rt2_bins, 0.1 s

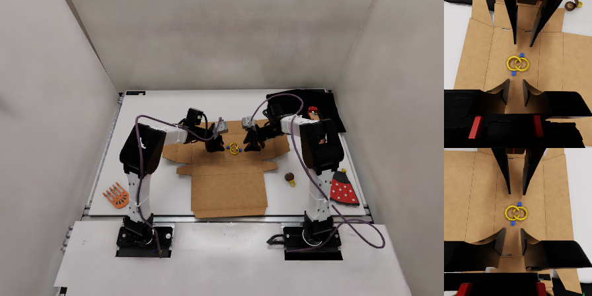R 385 -83 49, -2 85 -52, 100 5 5, 32. L 396 20 44, 14 -84 -52, -99 -16 -2, 33. Camera -209 2 946, 54 2 -84, 1 -100 -2

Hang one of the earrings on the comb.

0 128 128 128 128 128 128 161 128 128 128 128 129 128 161
